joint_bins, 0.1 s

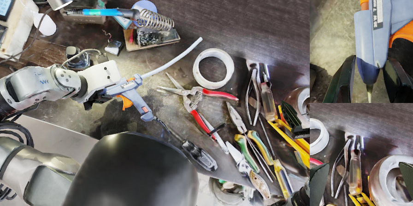R joints -30 -45 -30 -21 -8 76 80, 306 -265 128, 71 36 -61, 41 -91 -5, 82. L joints -24 92 -2 -40 -86 71 -10, 197 166 57, 24 -33 -91, -77 -63 3, 32. Camera 110 8 653, 16 6 -98, 34 -94 0

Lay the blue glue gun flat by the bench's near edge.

128 128 128 128 128 128 128 255 152 117 158 122 135 137 122 0
